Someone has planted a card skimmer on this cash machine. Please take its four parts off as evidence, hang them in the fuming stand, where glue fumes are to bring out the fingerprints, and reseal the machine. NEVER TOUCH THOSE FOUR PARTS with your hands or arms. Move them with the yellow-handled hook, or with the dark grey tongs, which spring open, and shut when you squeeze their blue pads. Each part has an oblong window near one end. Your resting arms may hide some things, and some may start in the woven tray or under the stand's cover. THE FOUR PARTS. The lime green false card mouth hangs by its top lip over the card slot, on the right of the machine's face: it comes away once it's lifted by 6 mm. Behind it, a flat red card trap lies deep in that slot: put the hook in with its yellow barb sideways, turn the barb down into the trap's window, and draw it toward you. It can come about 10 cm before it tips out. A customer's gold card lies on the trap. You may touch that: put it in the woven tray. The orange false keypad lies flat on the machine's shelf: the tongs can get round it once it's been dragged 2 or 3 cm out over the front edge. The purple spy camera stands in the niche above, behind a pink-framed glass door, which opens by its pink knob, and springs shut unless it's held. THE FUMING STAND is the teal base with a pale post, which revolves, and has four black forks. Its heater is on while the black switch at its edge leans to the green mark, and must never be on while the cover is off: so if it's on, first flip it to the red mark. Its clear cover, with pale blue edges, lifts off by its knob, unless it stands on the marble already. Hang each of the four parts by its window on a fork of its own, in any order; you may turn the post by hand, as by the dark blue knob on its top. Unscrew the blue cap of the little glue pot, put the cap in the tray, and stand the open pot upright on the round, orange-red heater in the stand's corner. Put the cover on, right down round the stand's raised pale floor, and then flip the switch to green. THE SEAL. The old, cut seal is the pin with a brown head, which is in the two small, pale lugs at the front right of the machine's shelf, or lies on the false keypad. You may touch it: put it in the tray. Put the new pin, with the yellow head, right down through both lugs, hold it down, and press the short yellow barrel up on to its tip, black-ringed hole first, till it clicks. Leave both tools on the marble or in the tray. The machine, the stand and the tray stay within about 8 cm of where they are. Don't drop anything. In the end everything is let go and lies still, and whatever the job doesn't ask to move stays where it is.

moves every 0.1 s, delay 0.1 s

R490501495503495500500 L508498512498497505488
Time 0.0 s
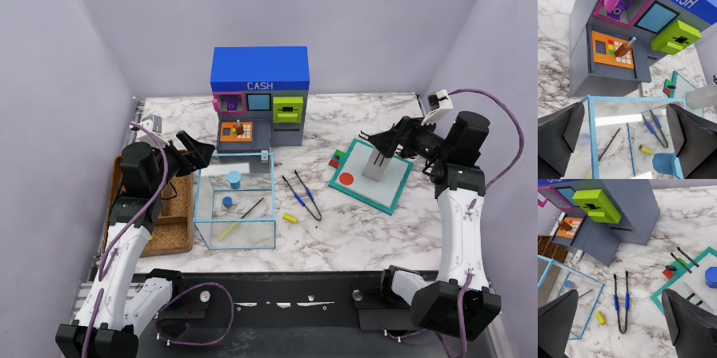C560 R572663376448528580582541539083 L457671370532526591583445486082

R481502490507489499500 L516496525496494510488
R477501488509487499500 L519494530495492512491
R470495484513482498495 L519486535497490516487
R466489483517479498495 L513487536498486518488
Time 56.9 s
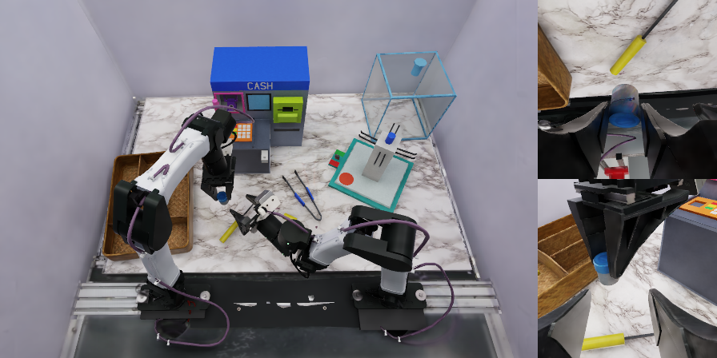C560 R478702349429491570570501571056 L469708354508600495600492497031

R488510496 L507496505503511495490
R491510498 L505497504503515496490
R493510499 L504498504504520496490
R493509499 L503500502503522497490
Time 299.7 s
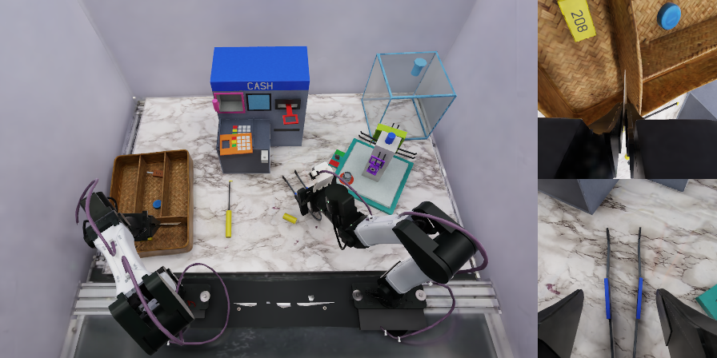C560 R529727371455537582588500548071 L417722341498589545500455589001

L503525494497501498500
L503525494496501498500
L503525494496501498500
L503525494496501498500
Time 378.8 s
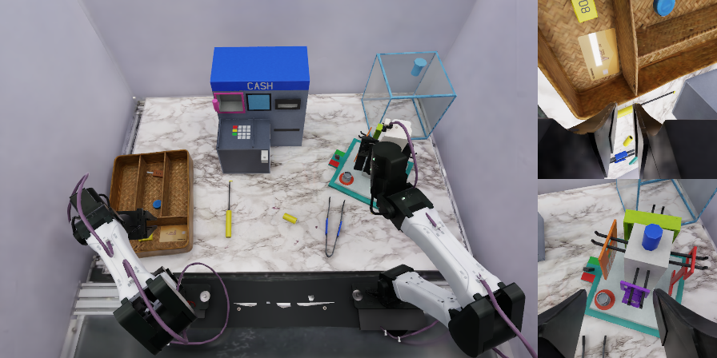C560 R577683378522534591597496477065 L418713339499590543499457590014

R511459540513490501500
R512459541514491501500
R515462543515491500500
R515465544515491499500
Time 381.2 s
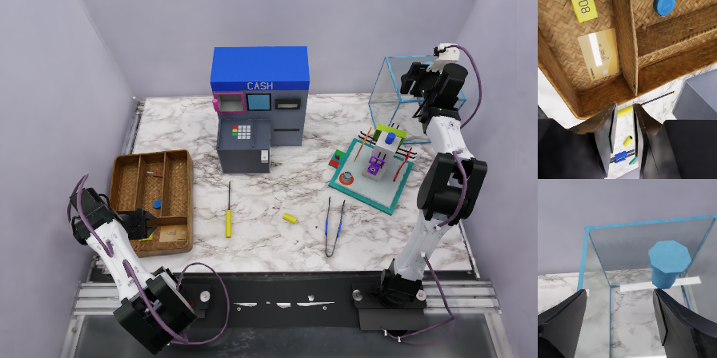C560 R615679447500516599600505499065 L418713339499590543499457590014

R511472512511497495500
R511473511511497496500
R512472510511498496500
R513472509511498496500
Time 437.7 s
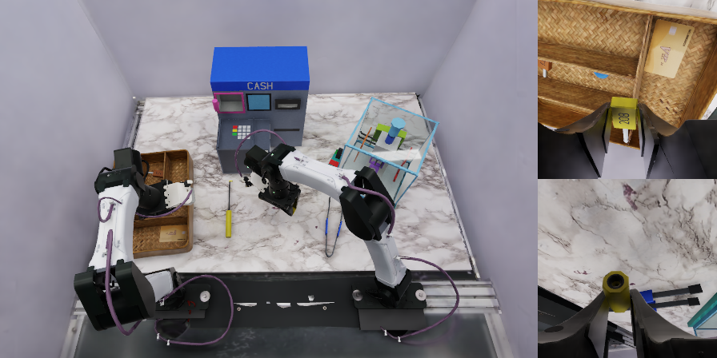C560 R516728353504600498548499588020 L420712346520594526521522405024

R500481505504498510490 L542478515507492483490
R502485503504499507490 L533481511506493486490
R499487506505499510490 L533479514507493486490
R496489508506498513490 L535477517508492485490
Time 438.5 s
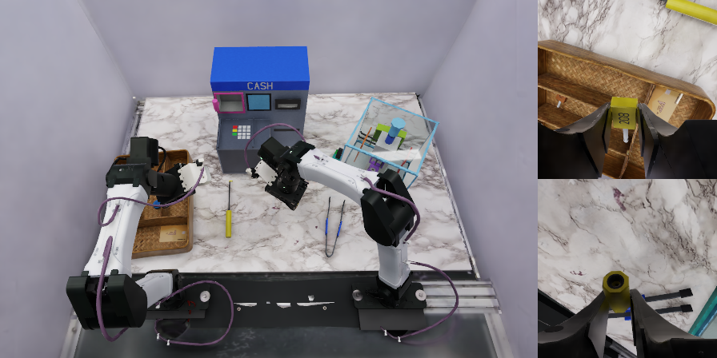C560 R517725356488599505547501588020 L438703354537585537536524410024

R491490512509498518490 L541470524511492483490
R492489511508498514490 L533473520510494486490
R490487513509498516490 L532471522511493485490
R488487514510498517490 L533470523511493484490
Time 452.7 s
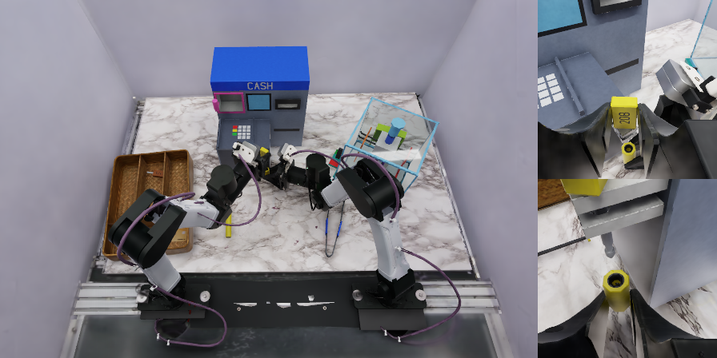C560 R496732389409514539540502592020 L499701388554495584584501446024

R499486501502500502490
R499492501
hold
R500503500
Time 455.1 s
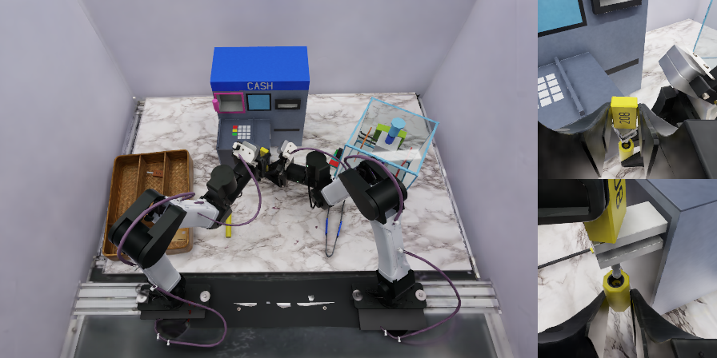C560 R495727389409511539539500592020 L499701388554495584584501446024

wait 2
R500498500
R500495500
R500495500
R500491501
R500486501
R500485501
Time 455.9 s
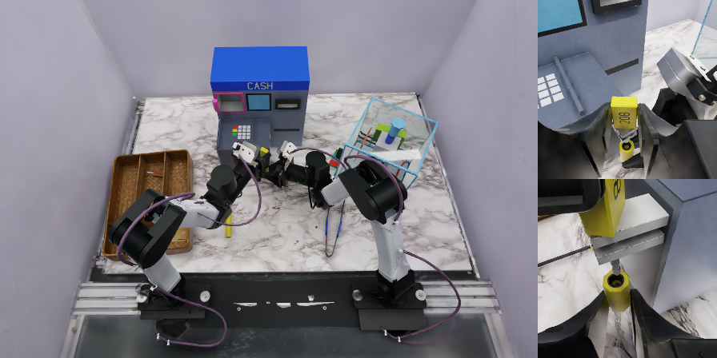C560 R495728389409513539539502592020 L499701388554495584584501446024

R500481501
R499476502503500502490
R499475502504500502490
R499473502504500502490
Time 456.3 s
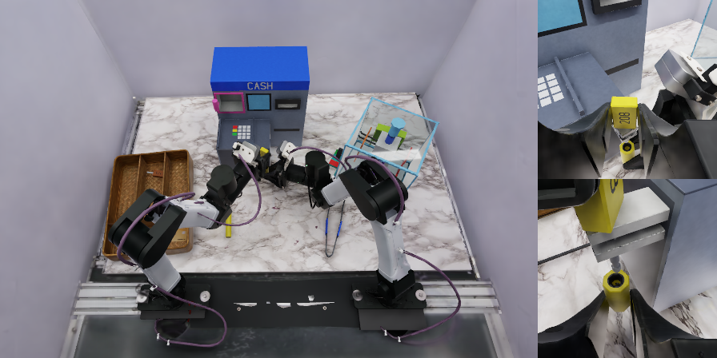C560 R495728389409515538539503592020 L499701388554495584584501446024

R499474502504500502490
R500477501503500502490
R499476501504500502490
R500475501504500502490
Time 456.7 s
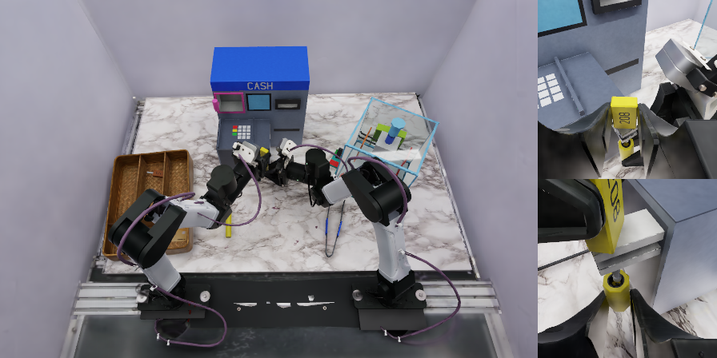C560 R495726389409514538539502592020 L499701388554495584584501446024

R500476501503501502490
R499474501504500502490
R499474501504500502490
R499476501504500502490
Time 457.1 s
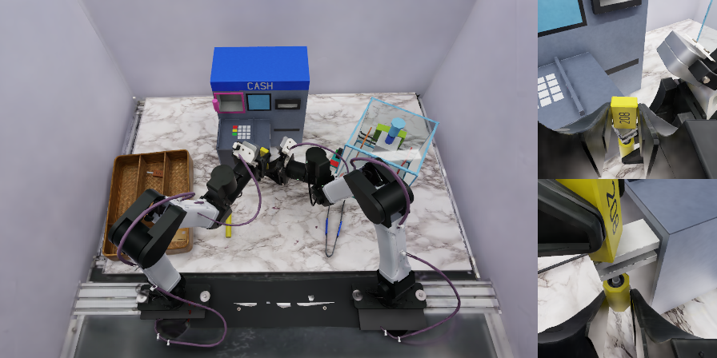C560 R495724389409514539540502592020 L499701388554495584584501446024

R499478501503500502490
R499481500503500502490
R499482500503500502490
R499482500504500502490
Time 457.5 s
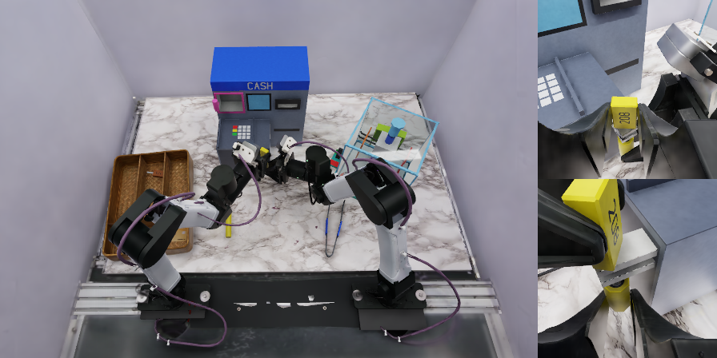C560 R495722389409514539540502592020 L499701388554495584584501446024

R499482500504500502490
R499483500504500502490
R499483501504499502490
R499484501504499503490
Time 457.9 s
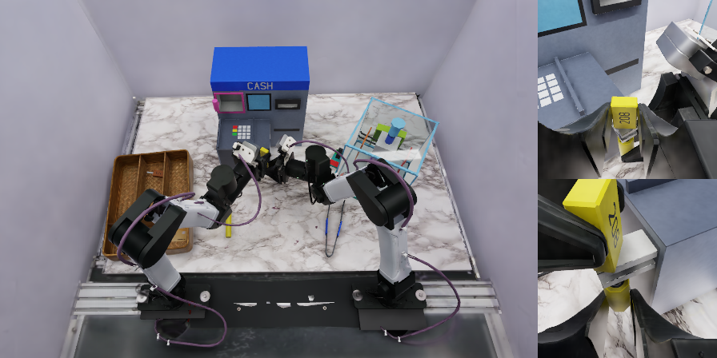C560 R495722389410515540541503591020 L499701388554495584584501446024

R499487501504499502490
R499493501503499502490
R499493501504499502490
R499493501503499502490
R499493501503499502490
R499493501503499502490
R499493501503499502490
R499493501503499502490
R499496501503499502490
R499499501503499502490
R499501501503499502490
R499504501503499502490
R498507501503499502490
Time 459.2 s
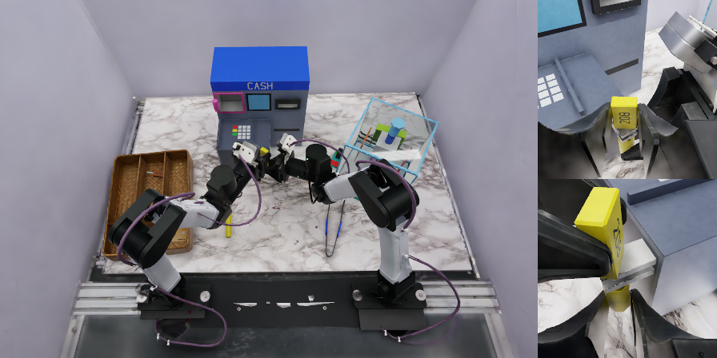C560 R495720389409514540541502591020 L499701388554495584584501446024

R499509501 L499502500
R499512501 L500502500
R500515501 L500502500
R500516501 L499502500
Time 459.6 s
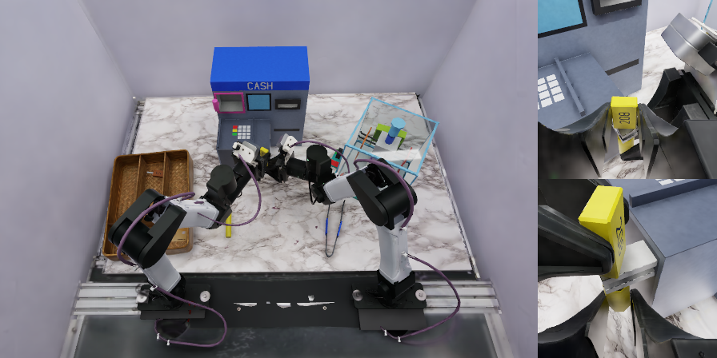C560 R495720389409512539539501592020 L499701388554495584584501446024

R500519500 L499502500
R500522501 L499502500
R501524501498502498490 L499502500
R501524501497503498490 L499502500
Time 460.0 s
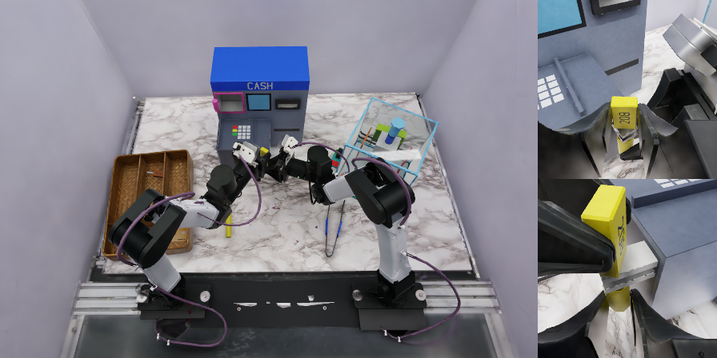C560 R494720389408509538538499593020 L499701388554495584584502446024

R501523501496503498490
R501523500496504497490
R501524501496504497490
R501524501496504497490 L499502500
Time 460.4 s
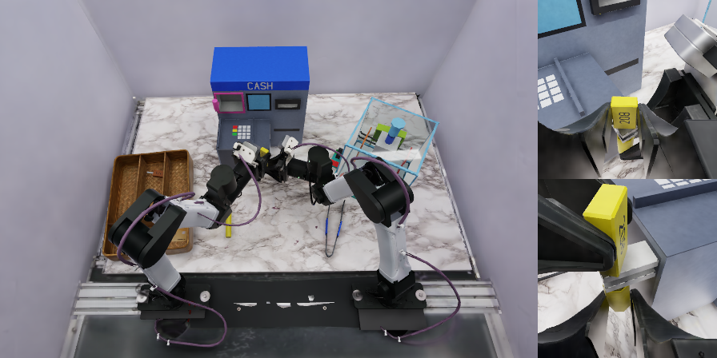C560 R494720389407508537537498593020 L499701388554495584584502446024

R501524500495504497490 L499502500
R501524500495504497490
R501524500495504497490
R501527500495503497490 L499502500
R502529500495503497490
R502532500495504497490
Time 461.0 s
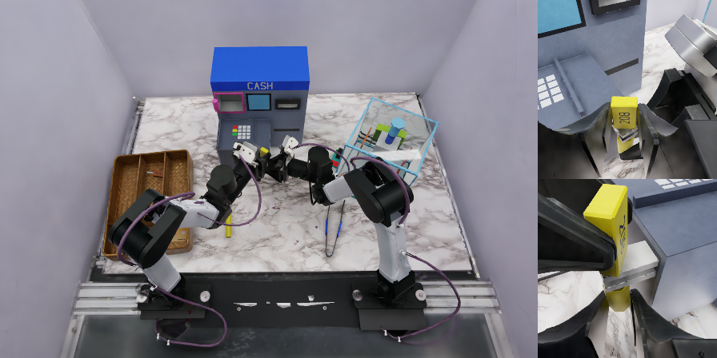C560 R494720389407507537537498593020 L499701388554495584584502446024

R502535499495504496490 L499502500
R502535499494504496490
R503535499493504495490 L499502501
R503535499493504494490 L499501501
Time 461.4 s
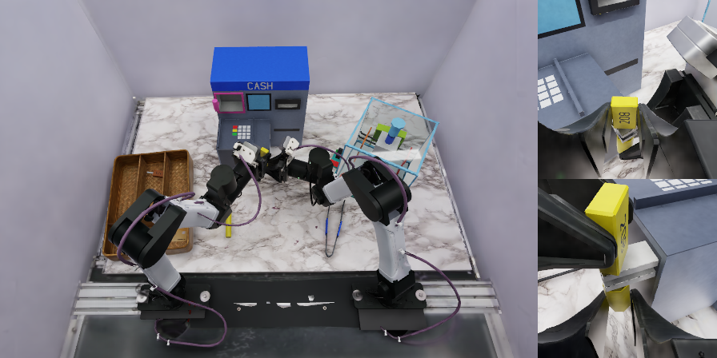C560 R494720390407505537536497593020 L499701388555495584584503445024

R503535499493504494490 L498502501
R503535499493504494490 L498501501
R503535499493504494490 L498501501
R503535499493504494490 L498502501
R503535499493504494490 L498502501
R503535499493504494490 L498502501
R502520499496502497490 L499501500499499499490
R501505499499501499490 L500501500500500500490
R501501499500500500490
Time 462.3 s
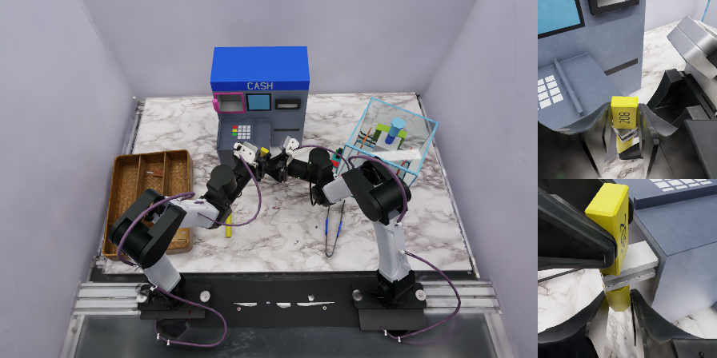C560 R494720390407504537536497593020 L499701388555495583584503445023

hold
R501502499
R501502499
R501502499
R501502499
R501502499499501500514 L500500500500500500514
R501502499 L500501500499500500506
R501502499
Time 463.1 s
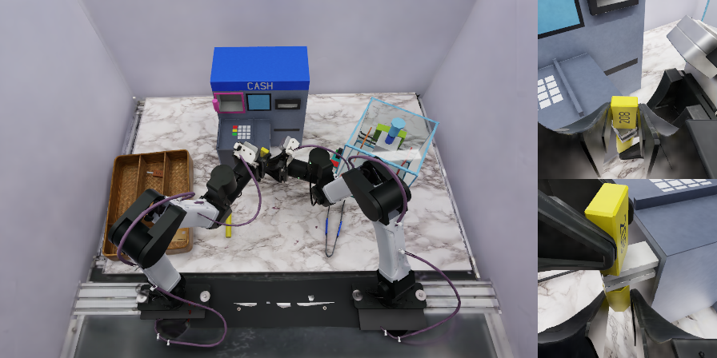C560 R494718390407502536536495593025 L499703388555499583583503445029

R502514499495501497492 L500484502505499496500
R502518499493501496490 L501475503508499494500
R501517499493501496492 L501475503508499494500
R501517498493501496500 L501476503508499494500
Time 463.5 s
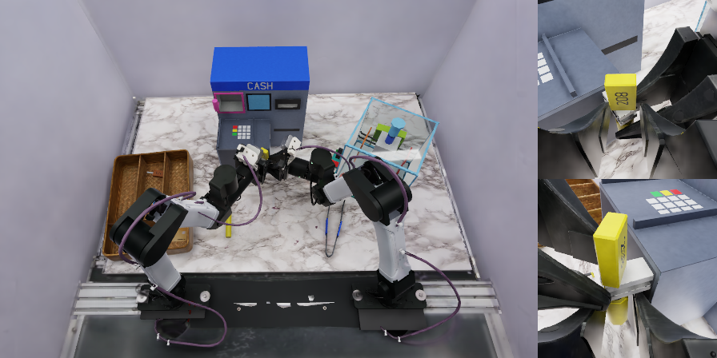C560 R494715390407499537536492593024 L498708387556505583583503444029

R501517498493501496500 L501476503507499494500
R501516498494501496500 L501478502507499495500
R501514498495501497510 L500482502505499496515
R501510498496500498510 L500485502504499497515
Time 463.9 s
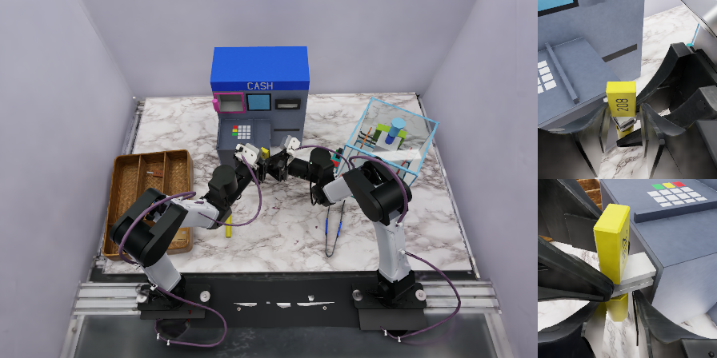C560 R494717390407502536536494593024 L499705387556501583583503444030

R501507499498501498508 L500489501503499498511
R501506500 L500492501
R501504500 L500494501
L500495500
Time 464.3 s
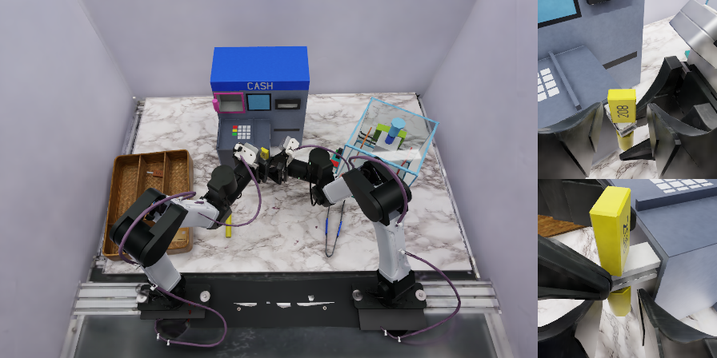C560 R494719389407505536536497593033 L499703388556498583583503445043

R512500495 L495490492
R523499490 L490485484
R522497491 L490490484
R524488495504500502500 L488499481497500502500
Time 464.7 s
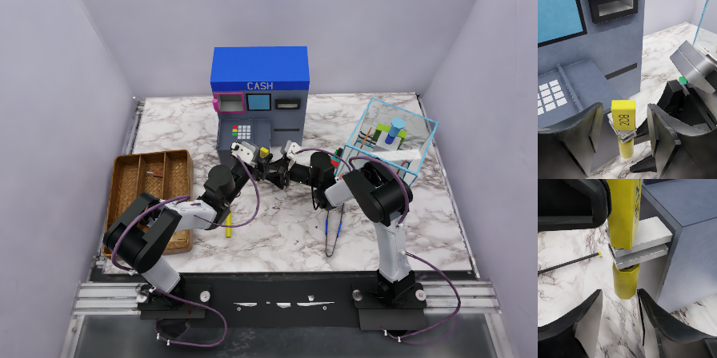C560 R497723386407509537537500593033 L498696386555492583583502445043

R522482498506499504500 L489513483493500504500
R522485494506498503500 L489521482491500506500
R517487494506497503500 L491521486492500506500
R509487496505497503500 L493519488493500505500
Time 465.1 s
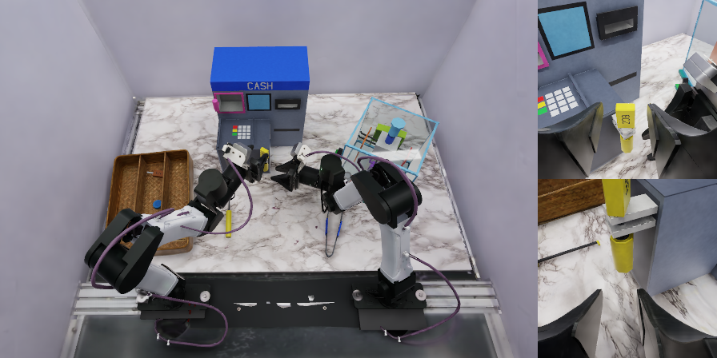C560 R504723384408509539539500592033 L495690381555489583583502445043

R503487498505497503500 L493522489492500506500
R501488499505497502500 L493524489492500506500
R501489500505497502500 L493521489492500505500
R501489500505498502500 L494521491493500505500
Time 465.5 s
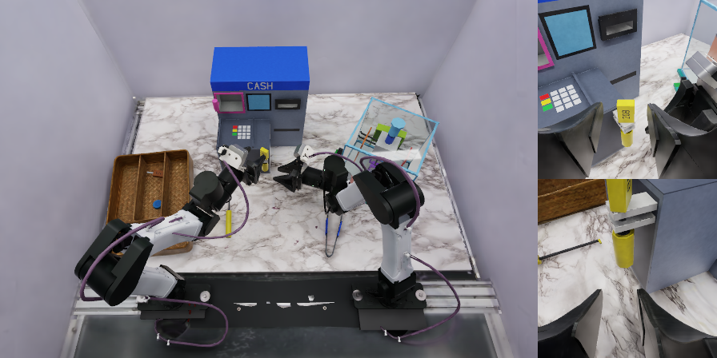C560 R505722384408508538538499592033 L493688379555489583583502445043

R501490500504498502500 L495523491492501505500
R502491501504498502500 L495523491492501505500
R502493501503499501500 L496524493492501505500
R501496501 L497525495493500505500
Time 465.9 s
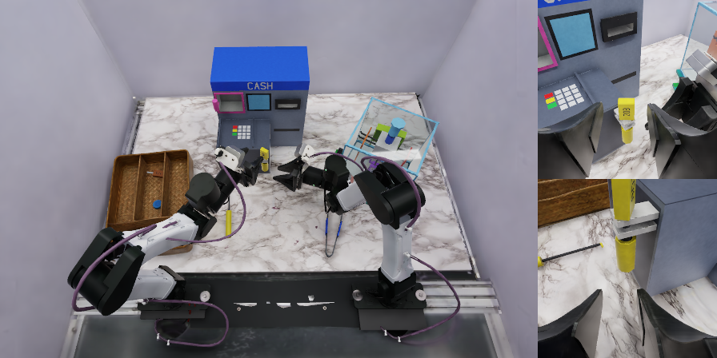C560 R505720383407505537537498593033 L491686377555489583584502445043

L498527497493500505500
L499529498493500506500
L500528498493500506500
L500526498493501505500
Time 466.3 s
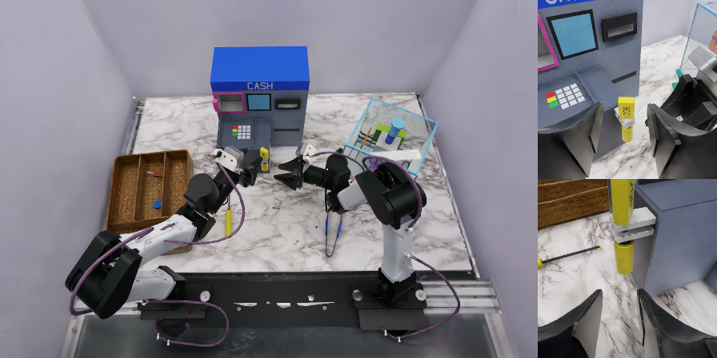C560 R506719384407504537537497593033 L491686376555489583584502445043

L500525498493500505500
L500519499495500504500
L500512501497500503500
L500506501
